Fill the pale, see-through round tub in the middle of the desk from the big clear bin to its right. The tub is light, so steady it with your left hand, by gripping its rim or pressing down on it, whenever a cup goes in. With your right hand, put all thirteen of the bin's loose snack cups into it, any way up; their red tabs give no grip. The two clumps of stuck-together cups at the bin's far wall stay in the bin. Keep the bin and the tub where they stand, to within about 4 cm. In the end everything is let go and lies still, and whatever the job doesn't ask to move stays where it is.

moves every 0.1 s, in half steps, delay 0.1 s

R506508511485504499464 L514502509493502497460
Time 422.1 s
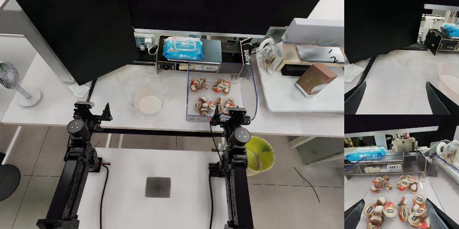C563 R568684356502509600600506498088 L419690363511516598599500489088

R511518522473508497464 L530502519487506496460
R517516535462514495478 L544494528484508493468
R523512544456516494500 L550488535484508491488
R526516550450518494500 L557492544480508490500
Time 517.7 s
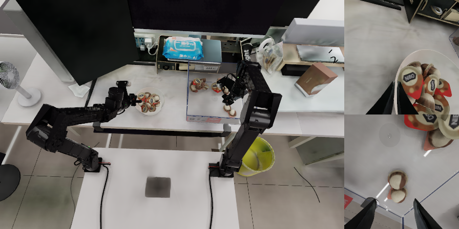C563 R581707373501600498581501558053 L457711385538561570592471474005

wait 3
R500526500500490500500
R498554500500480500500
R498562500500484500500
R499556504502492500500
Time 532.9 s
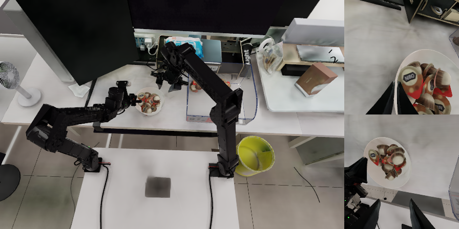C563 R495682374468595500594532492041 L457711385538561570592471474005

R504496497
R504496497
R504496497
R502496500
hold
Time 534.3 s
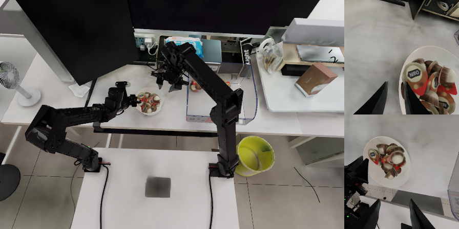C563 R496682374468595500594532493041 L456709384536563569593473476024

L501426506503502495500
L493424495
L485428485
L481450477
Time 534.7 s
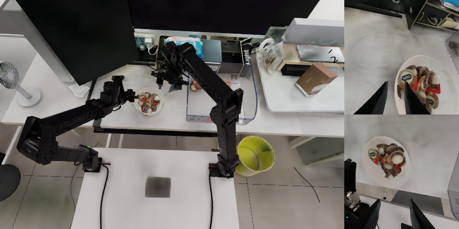C563 R496682374468595500594532493041 L453698383536563569593472477024

L483466477
L493480485
L503488495
L508490500504504497500
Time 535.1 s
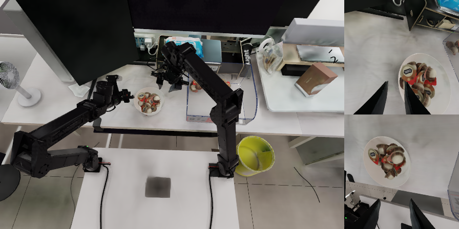C563 R496682374468595500594532493041 L450695380536563569593472477024

L509488502506504497500
L507486503506504497500
L507484505505502495500
L507486505506502497500
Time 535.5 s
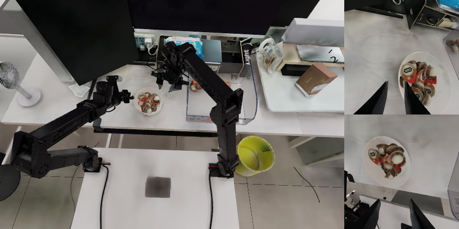C563 R496682374468595500594532493041 L450695380537563569593472475024

L505490505
L503492504
L500494502
L500496502
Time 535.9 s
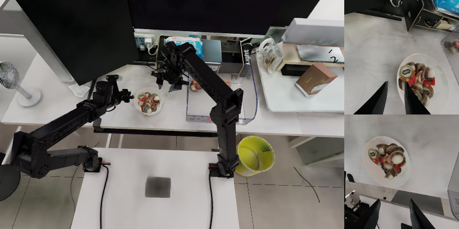C563 R496682374468595500594532493041 L451694380537561570593472475024

hold
hold
hold
hold
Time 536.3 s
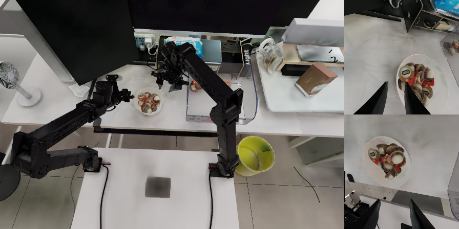C563 R496682374468595500594532493041 L451694380537561570593472475024

hold
hold
hold
hold
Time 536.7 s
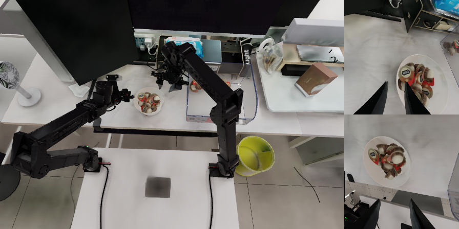C563 R496682374468595500594532493041 L451694380537561570593472475024

hold
hold
hold
hold
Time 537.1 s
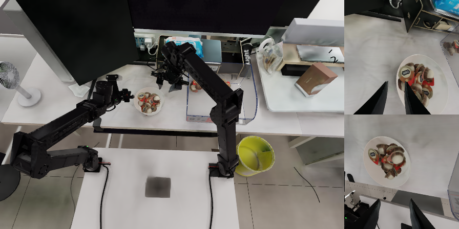C563 R496682374468595500594532493041 L451694380537561570593472475024

hold
hold
hold
hold
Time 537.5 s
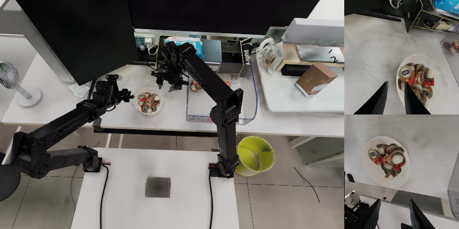C563 R496682374468595500594532493041 L451694380537561570593472475024

done
